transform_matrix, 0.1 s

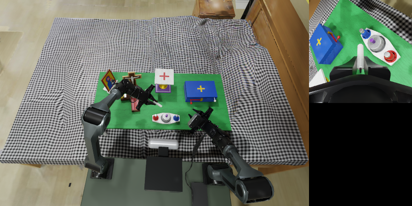R 293 -178 458, 77 41 -49, -63 57 -52, 29. L 363 31 427, 1 -72 -70, -66 52 -55, 12. Camera -138 21 1347, 47 1 -88, 5 -100 2
right matrix: -0.065 -0.633 0.772 0.293 -0.710 0.573 0.410 -0.178 -0.701 -0.521 -0.486 0.458; gripper: 0.029
left matrix: -0.754 -0.657 0.010 0.363 -0.462 0.520 -0.718 0.031 0.466 -0.546 -0.696 0.427; gripper: 0.012

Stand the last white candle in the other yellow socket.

right matrix: -0.228 -0.523 0.822 0.289 -0.680 0.689 0.250 -0.215 -0.697 -0.502 -0.513 0.457
left matrix: -0.850 -0.520 0.079 0.382 -0.454 0.650 -0.609 0.067 0.265 -0.554 -0.789 0.425; gripper: 0.006
